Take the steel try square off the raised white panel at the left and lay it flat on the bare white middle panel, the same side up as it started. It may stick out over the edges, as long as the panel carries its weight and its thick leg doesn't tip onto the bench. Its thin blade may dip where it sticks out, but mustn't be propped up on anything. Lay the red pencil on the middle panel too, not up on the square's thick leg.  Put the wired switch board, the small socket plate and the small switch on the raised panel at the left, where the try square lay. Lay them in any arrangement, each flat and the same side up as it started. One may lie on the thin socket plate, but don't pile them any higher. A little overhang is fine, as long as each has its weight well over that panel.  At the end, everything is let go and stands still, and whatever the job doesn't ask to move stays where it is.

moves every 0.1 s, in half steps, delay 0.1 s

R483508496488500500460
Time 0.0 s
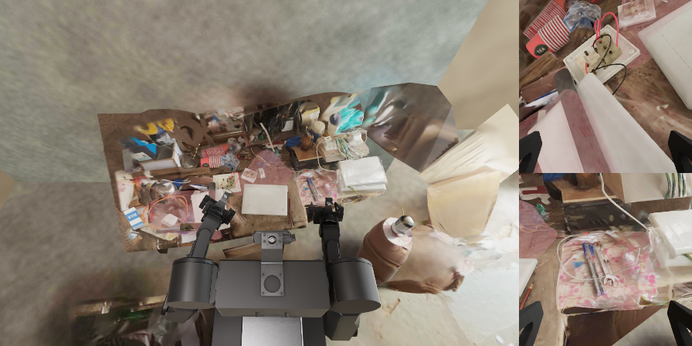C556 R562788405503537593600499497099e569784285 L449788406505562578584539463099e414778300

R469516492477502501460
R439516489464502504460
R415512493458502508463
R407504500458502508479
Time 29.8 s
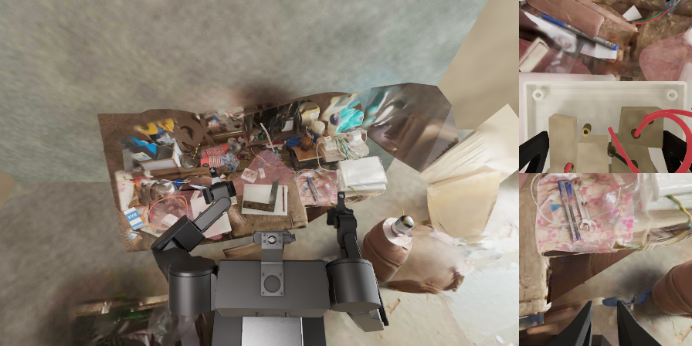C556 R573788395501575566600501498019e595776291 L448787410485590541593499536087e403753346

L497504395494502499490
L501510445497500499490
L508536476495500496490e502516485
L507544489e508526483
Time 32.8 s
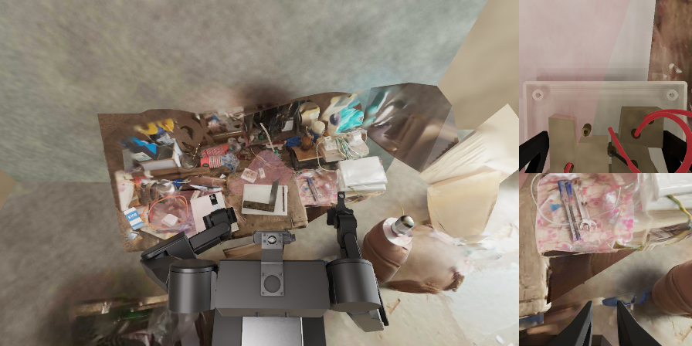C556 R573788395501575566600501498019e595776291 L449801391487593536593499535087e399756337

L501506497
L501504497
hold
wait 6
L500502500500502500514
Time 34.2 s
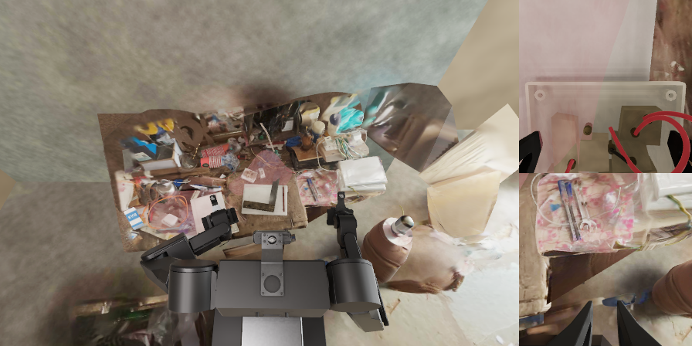C556 R573788395501575566600501498019e595776291 L449802390487593535594499535099e399756337

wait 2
L500484500
L500470500
L491448515503492501500
L481436522503482501500
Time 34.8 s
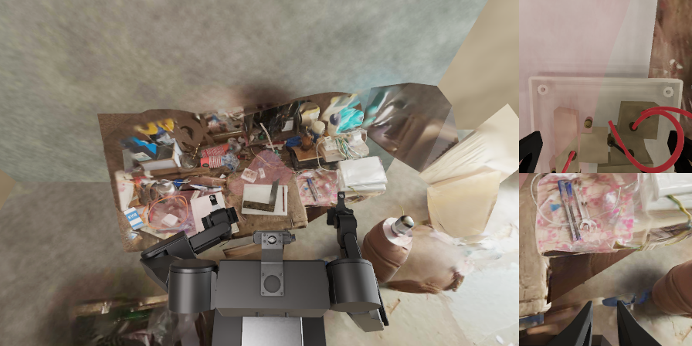C556 R573788395501575566600500498019e595776291 L449798390487594532592498540099e398754339

L454462551506480501500
L432504565501476502500
L423522561499472503500
L442524546497476499500
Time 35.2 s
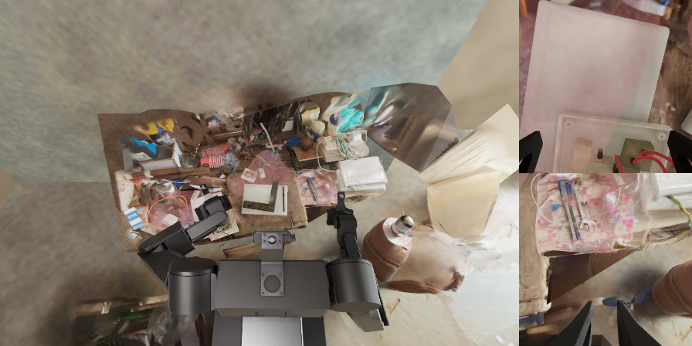C556 R573788395501575566600500498019e595776291 L440793400483592534587498550099e397751342

L468528525497486499500
L484534508497492499500e506514491
L495538496e507516489
L496530498
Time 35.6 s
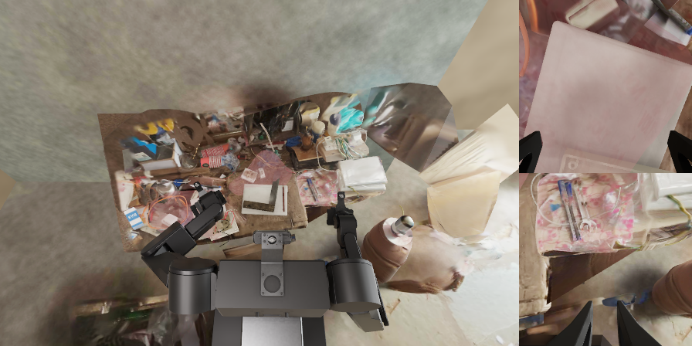C556 R573788395501575566600500498019e595776291 L434799405481593532582498557099e399754340

L498520497
L497512495
L494504499
L496502500
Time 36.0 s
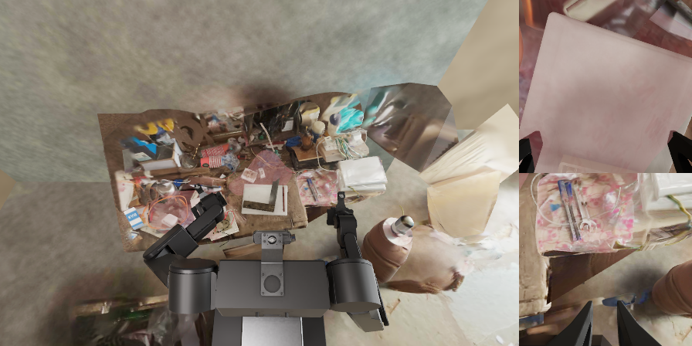C556 R573788395501575566600500498019e595776291 L434801405481593532582498557099e400756339

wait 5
L499508498
L499512498
L502512496
L504510500
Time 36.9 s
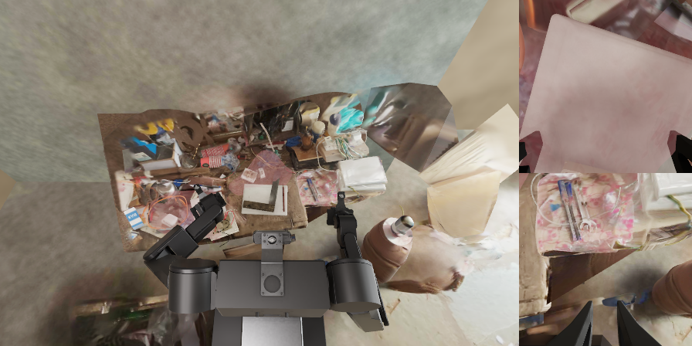C556 R573788395501575566600500498019e595776291 L434803405480593531582498558099e400757338

L503510501
L502510499
L502510496
L502506499
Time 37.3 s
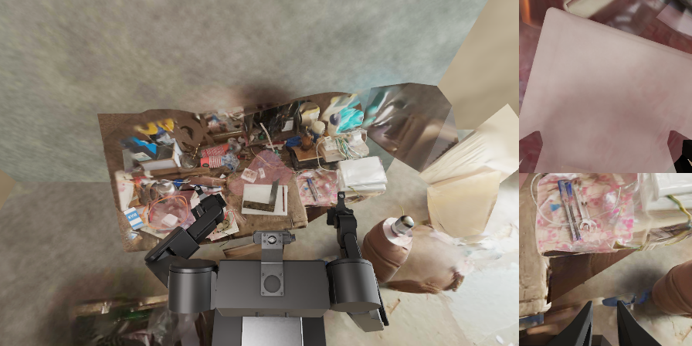C556 R573788395501575566600500498019e595776291 L434805405480593531582498558099e401758337

L503504501
L503506501
L503508501
L502510499
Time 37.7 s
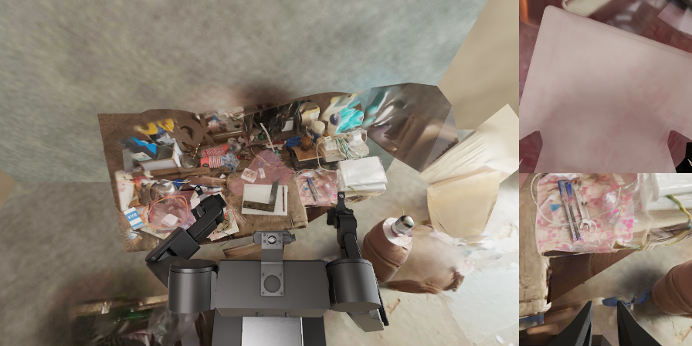C556 R573788395501575566600500498019e595776291 L434805406480593532582498558099e401759336

L500500500
L500500500500500500500
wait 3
L500504500
L500506500
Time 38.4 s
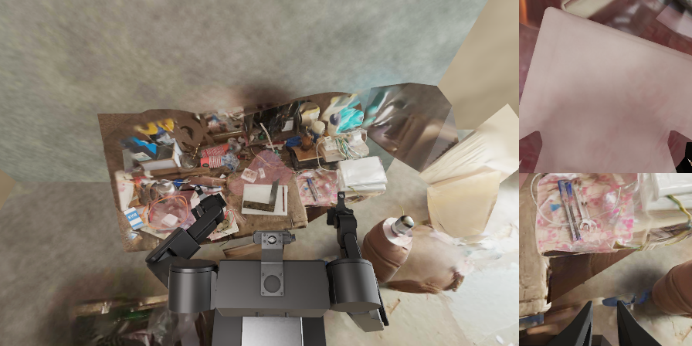C556 R573788395501575566600500498019e595776291 L434805406480592533582497557099e402759336

L500510500
L501510502
L501512502
L502512503497502499500
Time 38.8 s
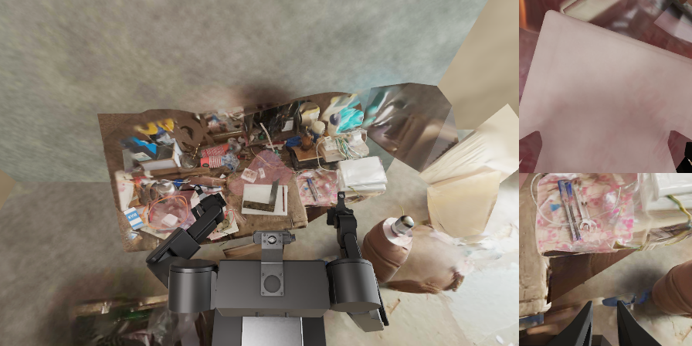C556 R573788395501575566600500498019e595776291 L433805407480592534582496557099e402759336

L500512504
L500512504496502500500
L502512506
L501510509497502502500
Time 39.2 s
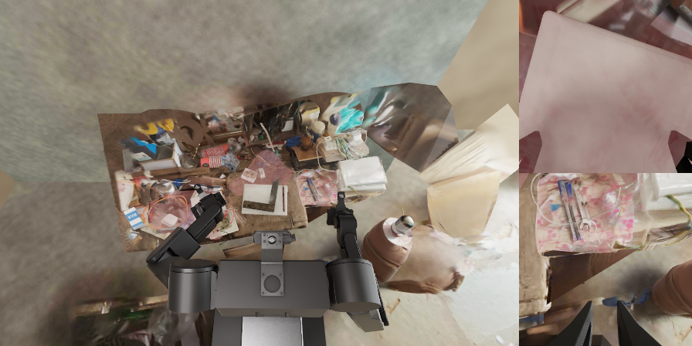C556 R573788395501575566600500498019e595776291 L433805408481592534582496556100e402759336

L501508509
L501504509498502501500e508504502
L501504509498504501500e507504500
L503506505
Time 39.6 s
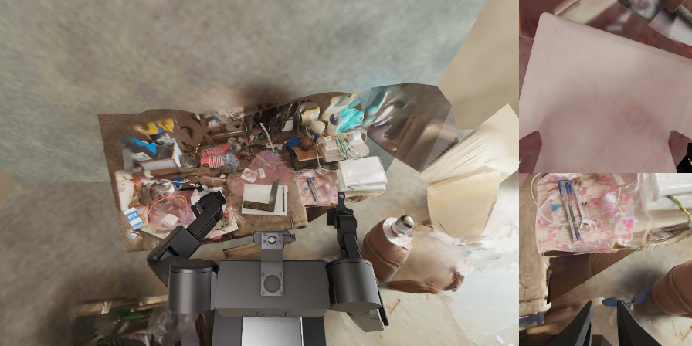C556 R573788395501575566600500498019e595776291 L433805410481592534584497555100e402759337

L503508501
L503508501
L502508499
L500500500
hold
L500498500
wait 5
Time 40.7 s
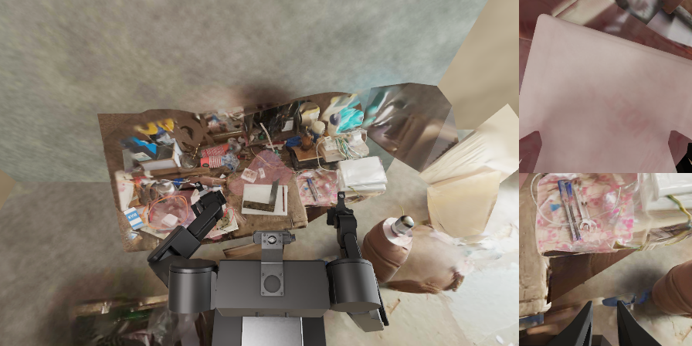C556 R573788395501575566600500498019e595776291 L434805410482592533584497554100e403759337

L498482501
L500464500
L499444506
L502430511507504500500
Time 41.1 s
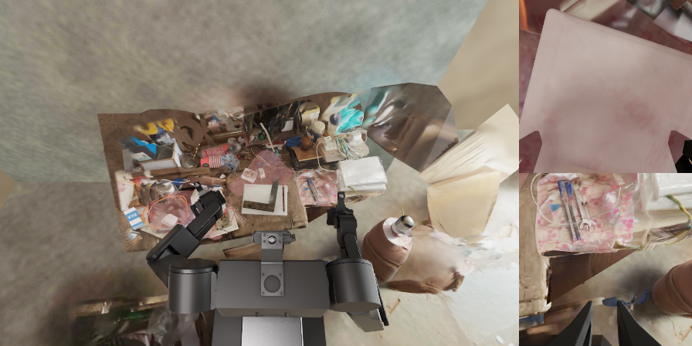C556 R573788395501575566600500498019e595776291 L433802409481594530583498556100e401757339

L509416514507506500500
L516408514506508501500
L546432554512526504500
L574466583518542505500e532484546
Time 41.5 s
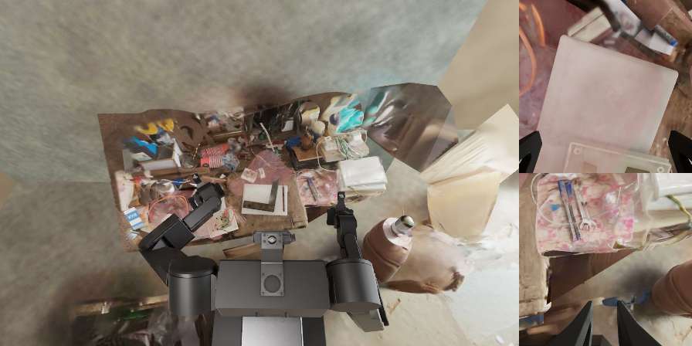C556 R573788395501575566600500498019e595776291 L435784415481591537587498549100e399748347

L597508583512542500500e553508542
L587518589512542504500
L582522592511538502500
L578520593511536502500
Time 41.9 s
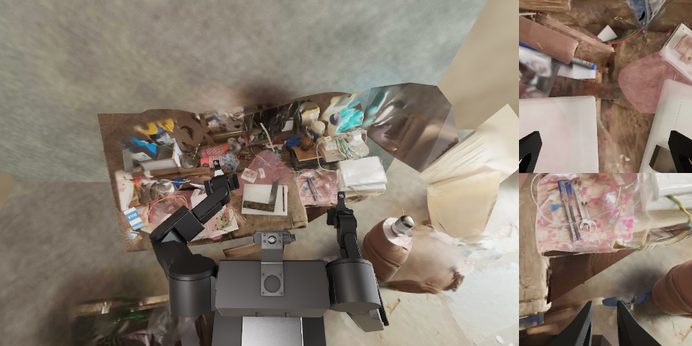C556 R573788395501575566600500498019e595776291 L455789432495587549599497516100e408748355

L576518594511534502500
L571516597512534504500
L574530590509534504500
L568538589508532505500
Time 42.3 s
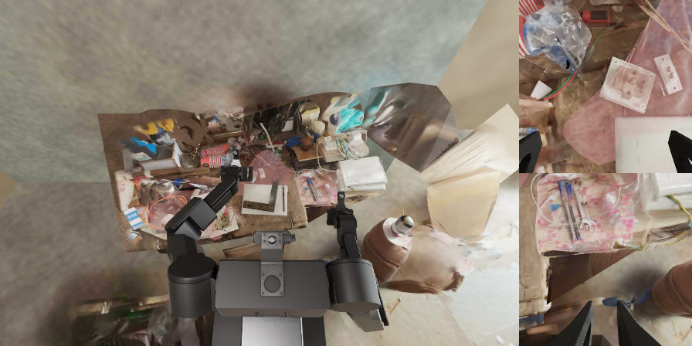C556 R573788395501575566600500498019e595776291 L472791451510581557599497486100e421746363

L543562556502520506500
L511574529499506506500
L493568507
L486560497
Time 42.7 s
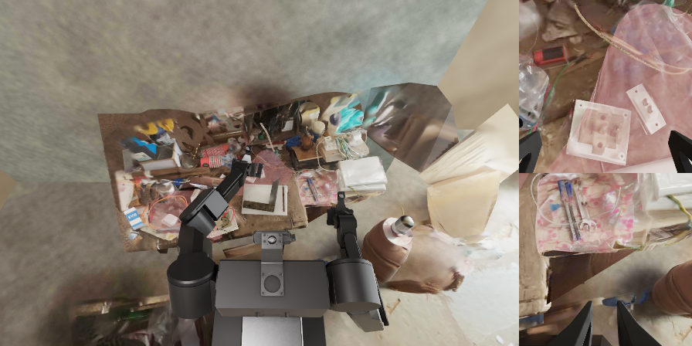C556 R573788395501575566600500498019e595776291 L479801460514580558597500476100e431744369

L498546494
L512540492
L512528492
L506516494
